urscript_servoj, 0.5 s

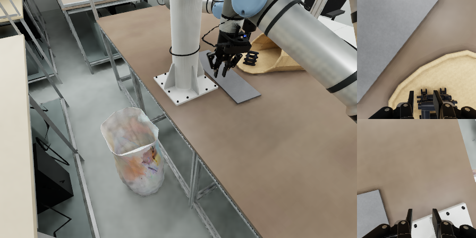R joints -22 -87 150 -111 75 -141, -10 -238 199, -8 0 -100, -93 36 7, 33. L joints -25 -142 -89 -82 -106 165, 371 -18 98, -3 0 -100, 85 53 -2, 33. Camera -474 -682 634, 34 57 -75, 85 -52 -2
servoj([-0.3922, -1.5158, 2.6251, -1.9379, 1.3165, -2.4590]) # right
rq_move(158) # right
servoj([-0.4353, -2.4838, -1.5492, -1.4352, -1.8418, 2.8786]) # left
rq_move(160) # left

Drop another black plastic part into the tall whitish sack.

rq_move(159) # right
servoj([-0.5235, -2.6011, -1.3961, -1.4634, -1.8777, 2.8788]) # left
